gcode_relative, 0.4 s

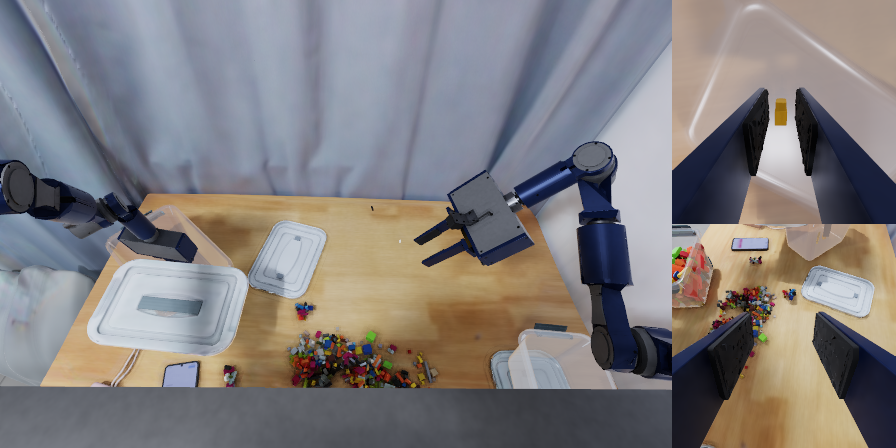R 479 -185 288, -10 70 -70, 99 14 0, 45. L 593 431 38, 14 -3 -99, -18 -98 0, 19. Base. Camera 119 2 824, 62 -1 -78, 0 -100 1

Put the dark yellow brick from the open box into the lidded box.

T1 G91 G1 X-0.3 Y0.2 Z-0.1 A0.0 B0.0 C0.0 S44.8
T2 G91 G1 X-7.2 Y0.1 Z27.3 A0.1 B0.3 C-0.2 S19.1
